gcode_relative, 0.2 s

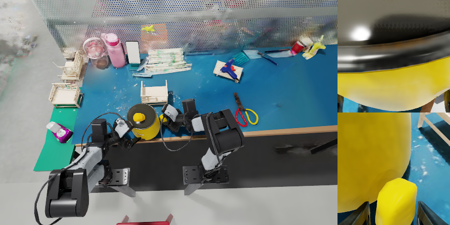R 274 -43 29, 30 75 -59, 92 -39 -2, 47. L 209 113 50, 50 -69 -52, -81 -58 -1, 98. Camera -161 -34 940, 47 -3 -88, -3 -100 2

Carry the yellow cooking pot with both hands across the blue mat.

T1 G91 G1 X1.1 Y0.5 Z0.7 A0.0 B-0.1 C-0.1 S47.2
